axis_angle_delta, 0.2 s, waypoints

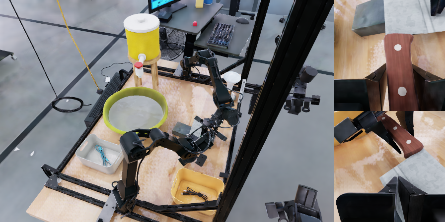R -219 65 53, 39 69 -62, 87 -49 0, 0. L -158 133 41, 23 -62 -75, -94 6 -34, 24. Camera -287 757 971, 23 -65 -72, -95 -33 -1

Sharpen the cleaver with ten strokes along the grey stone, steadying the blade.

right position: -0.5 0.0 -0.1; rotation: -0.82 0.12 0.56 0.3
left position: -0.6 0.0 0.1; rotation: -0.46 0.56 -0.69 0.5; gripper: 0.0
